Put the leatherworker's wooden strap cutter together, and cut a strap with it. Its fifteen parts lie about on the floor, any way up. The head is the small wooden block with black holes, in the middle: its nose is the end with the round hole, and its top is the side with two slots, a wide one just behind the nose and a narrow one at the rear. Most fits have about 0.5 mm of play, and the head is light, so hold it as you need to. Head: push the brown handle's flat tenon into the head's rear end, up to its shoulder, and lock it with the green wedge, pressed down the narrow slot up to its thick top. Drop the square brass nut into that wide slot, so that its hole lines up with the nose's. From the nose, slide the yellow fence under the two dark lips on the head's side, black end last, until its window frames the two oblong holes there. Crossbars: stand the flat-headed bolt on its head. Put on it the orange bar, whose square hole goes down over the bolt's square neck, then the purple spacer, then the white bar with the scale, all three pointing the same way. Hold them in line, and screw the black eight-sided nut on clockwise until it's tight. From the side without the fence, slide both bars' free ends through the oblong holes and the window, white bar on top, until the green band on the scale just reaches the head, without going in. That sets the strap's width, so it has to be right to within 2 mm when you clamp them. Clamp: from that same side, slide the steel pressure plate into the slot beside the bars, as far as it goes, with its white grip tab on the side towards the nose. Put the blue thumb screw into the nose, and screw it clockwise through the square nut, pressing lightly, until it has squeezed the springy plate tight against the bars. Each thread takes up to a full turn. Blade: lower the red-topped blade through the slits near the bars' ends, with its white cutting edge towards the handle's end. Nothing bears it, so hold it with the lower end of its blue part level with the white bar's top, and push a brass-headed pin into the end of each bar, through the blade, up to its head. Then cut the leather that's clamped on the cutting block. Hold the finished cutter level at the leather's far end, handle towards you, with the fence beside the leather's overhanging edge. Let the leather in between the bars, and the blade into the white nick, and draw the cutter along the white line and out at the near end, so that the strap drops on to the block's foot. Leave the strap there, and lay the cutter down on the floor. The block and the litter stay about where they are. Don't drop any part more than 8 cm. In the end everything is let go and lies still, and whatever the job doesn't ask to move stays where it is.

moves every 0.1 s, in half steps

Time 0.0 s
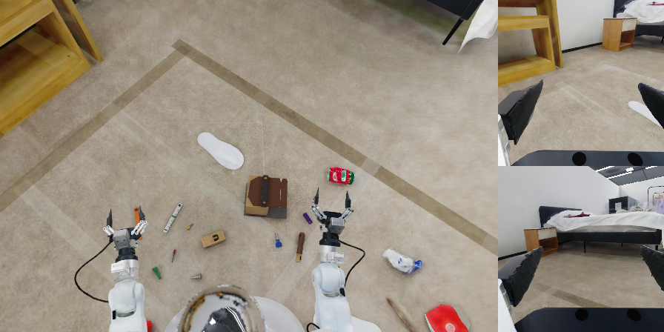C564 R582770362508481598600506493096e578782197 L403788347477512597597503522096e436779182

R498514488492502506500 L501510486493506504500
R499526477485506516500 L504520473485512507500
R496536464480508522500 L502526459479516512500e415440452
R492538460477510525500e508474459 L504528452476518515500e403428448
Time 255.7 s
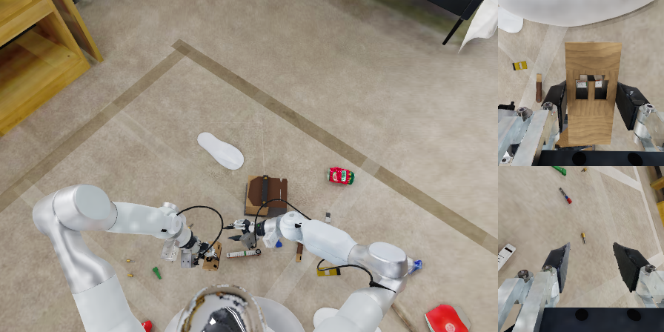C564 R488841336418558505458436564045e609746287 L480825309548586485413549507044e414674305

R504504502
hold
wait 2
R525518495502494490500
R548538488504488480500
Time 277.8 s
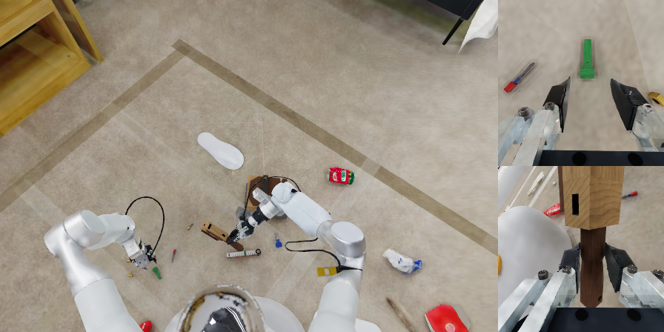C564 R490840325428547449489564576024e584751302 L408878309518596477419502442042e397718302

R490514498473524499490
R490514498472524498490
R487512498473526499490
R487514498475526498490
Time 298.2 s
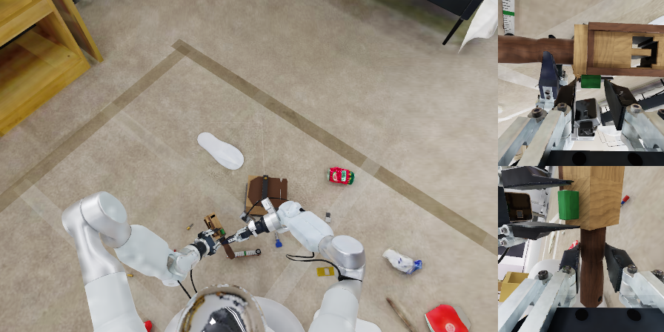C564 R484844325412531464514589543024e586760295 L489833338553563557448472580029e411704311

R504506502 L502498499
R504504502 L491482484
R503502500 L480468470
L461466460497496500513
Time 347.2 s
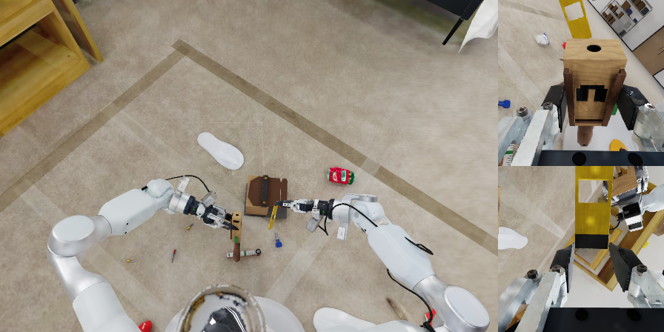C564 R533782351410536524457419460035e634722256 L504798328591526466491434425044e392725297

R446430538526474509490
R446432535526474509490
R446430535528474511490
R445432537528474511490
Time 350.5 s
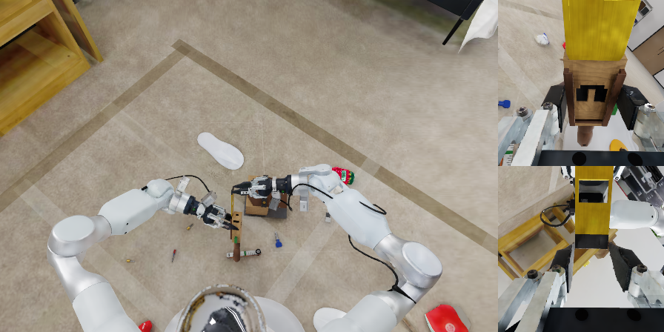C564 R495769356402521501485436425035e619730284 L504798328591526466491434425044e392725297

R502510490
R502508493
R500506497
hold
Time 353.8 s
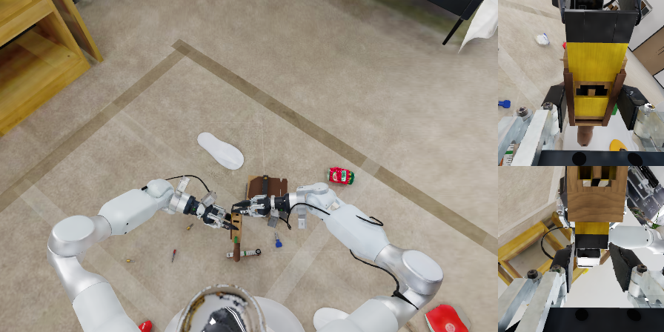C564 R495783344402522499486435425035e621734279 L504798328591526466491434425044e392725297

R499506496
R500504497
R500506494
R499510493
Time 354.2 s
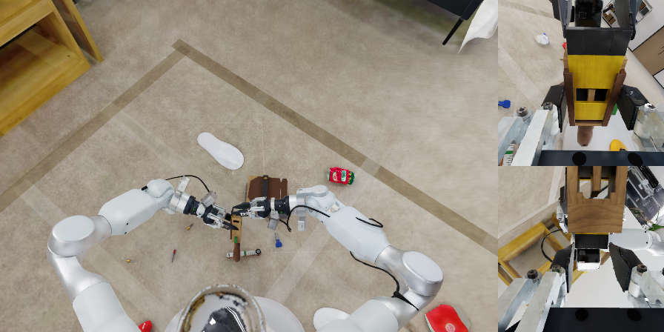C564 R495785342402522499486436425035e622734278 L504798328591526466491434425044e392725297

R499510493
R500506497
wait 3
R500500500
R500498503
R500498503499498498514
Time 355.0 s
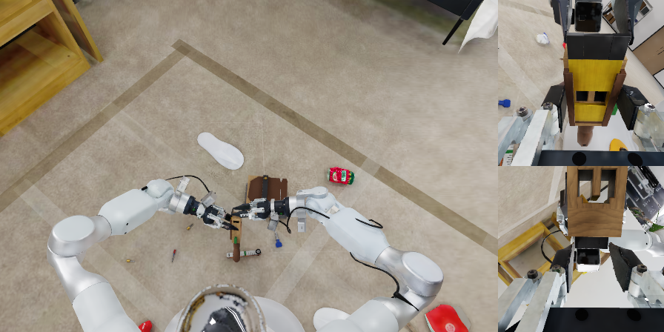C564 R495785342402521500486436425035e622734278 L503798328591526466491434425044e392725297

R500498503499498498511
R500498503500500500509
R497494503
R497494503
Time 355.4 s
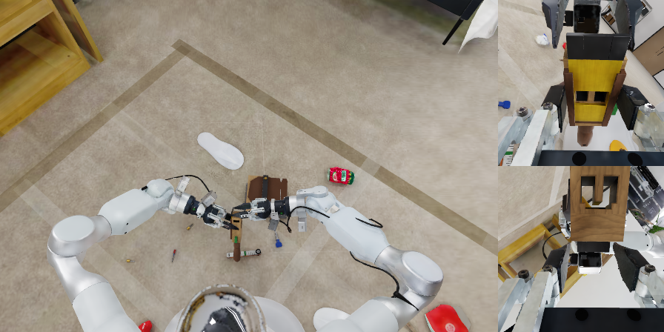C564 R495786342403522499486435425045e622734278 L504798328591526467491434425044e392725297

R497494503
R497494503
R525490502
R554486502
R568498506495506497495
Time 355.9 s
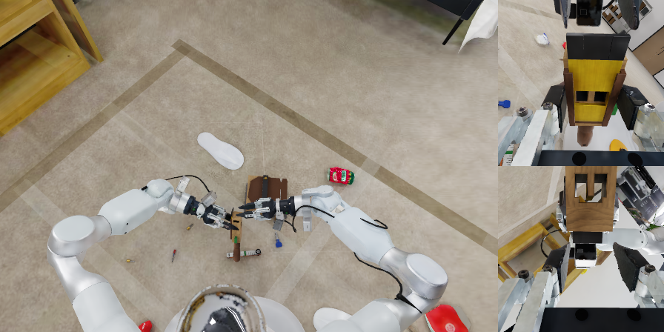C564 R501784342402522499486435425044e624732276 L504798328591526466491434425044e392725297

R565512505488512495495
R539532496478518493500
R517550489471522491500
R503554479469520492500 L484524500494492502490
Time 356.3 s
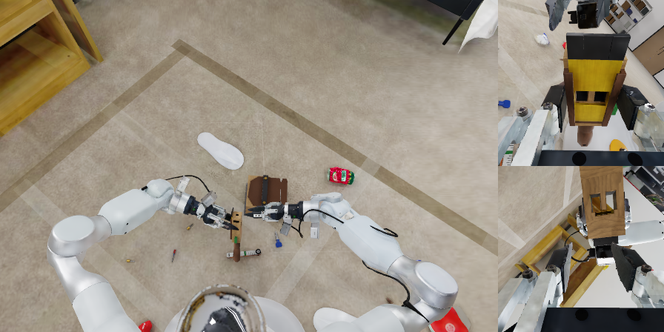C564 R508790342404527508473425440041e627731270 L503798328591526467492434425044e392726296

R503554482468520493500 L469548500487486506490
R504548483471518493500 L458566497484484509490
R504544483476516494500 L459564501485482507490
R504536489479514494500 L461558504487482506490
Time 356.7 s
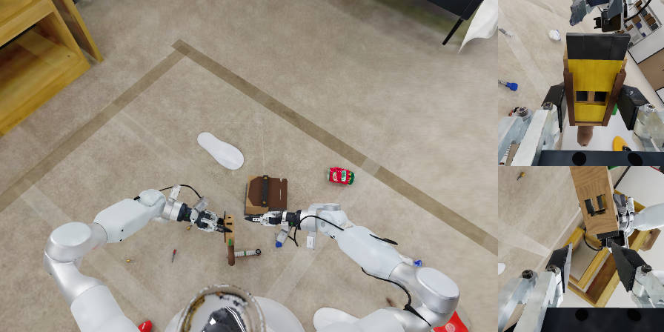C564 R508800341407534515463416459041e628732267 L496810328593527475503427432044e389729293

R504538486479514494500 L459560501485484507490
R504536489479514494500 L459562501482484507490
R504536486479512494500 L460560502485484507490
R502542487476516494500 L462560501485484507490
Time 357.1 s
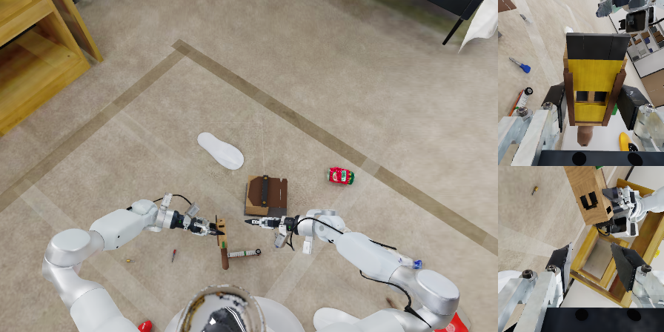C564 R509806339410539519457413474041e629732266 L490820328594529481512421440044e388733290

R504550486472520492500 L460558502485484507490
R503554482469522492500 L473540499491490505490
R503552485469522492500 L489516499
R501554483469520492500
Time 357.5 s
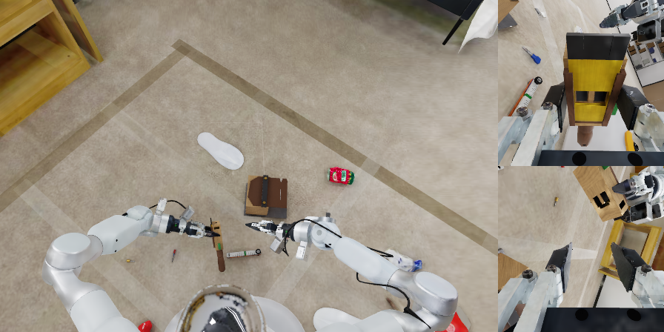C564 R510818337417550524449414504041e629734265 L485827328594531486519418446044e387736288

R500552484471520493500
R499552483471520493500
R500554482469520492500
R500552484469520492500
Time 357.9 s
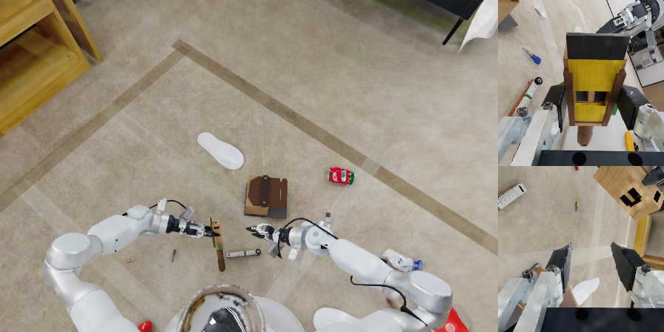C564 R511829335424560525447421531041e627737266 L485827328594531486519418446044e387736288

R500552484471522493500e489526499
R501552486471522493500e487530500
R501552486468522493500
R501552492471522493500
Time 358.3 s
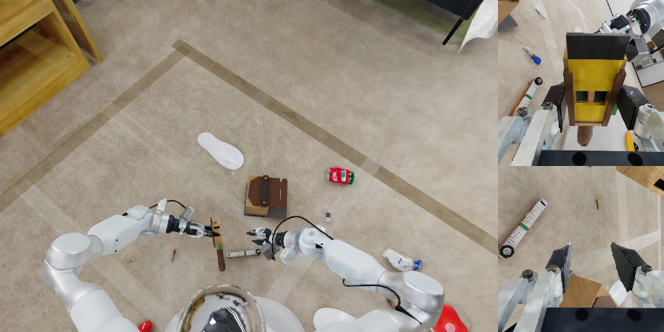C564 R512840332431569522451434556041e625741267 L485827329594531486519418446044e387736288

R501552492472522492500
R504554489469522492500
R501552489469520492500
R504552492471522493500
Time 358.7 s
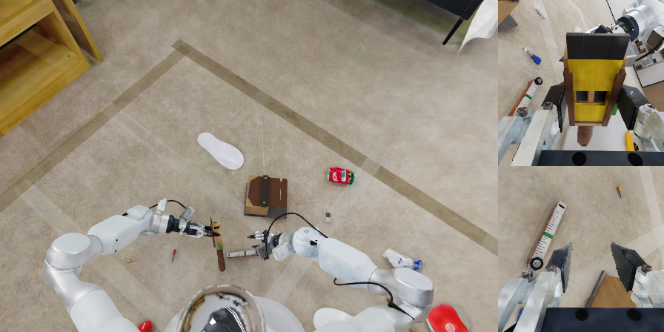C564 R512851329439577516459451577041e621746270 L485827329594531486519418446044e387736288

R501552492471522493500
R504554489471522491500
R501552492471522491500
R501552492471522493500
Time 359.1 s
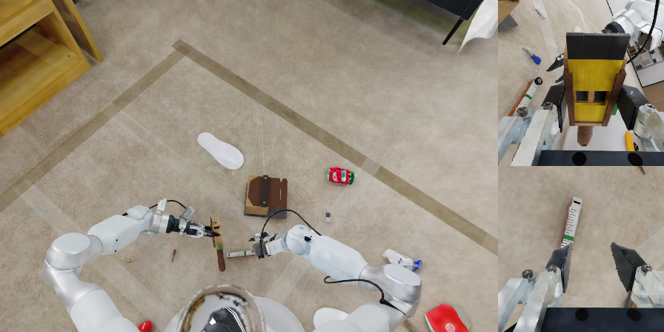C564 R513861326445583508470472591041e616751273 L485827329594531486519418446044e387736288

R502552493472520492500e468536506
R505534496482512494500e480526501
R499526498486512499500
R503528497483514496500
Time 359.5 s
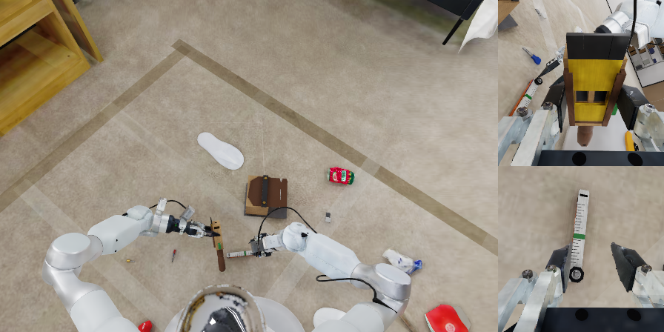C564 R514868325449586501479486597041e612756274 L485827328594531486519418446044e387736288

R503530495485512495500
R500524497489508496500
R503520497490508498500
R503518497490508498500
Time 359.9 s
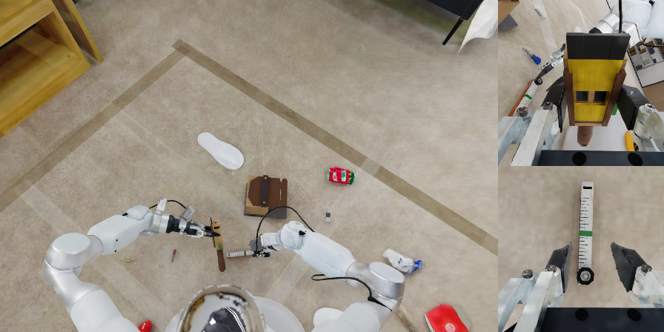C564 R514872324451587498485494599041e609759275 L485827328594531486519418446044e387736288

R503516497490506498500
R500516497492506496500
R502516499492506496500
R500510497494504500500
